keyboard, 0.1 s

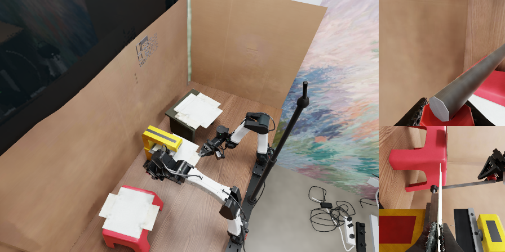R 65 1185 703, -74 0 -68, 0 -100 0, 2. L -197 1032 535, -68 64 35, 58 77 -28, 29. Camera 1367, 0 79 61, 100 0 0

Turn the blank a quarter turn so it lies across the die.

R> a1 w2 x2 L> x1
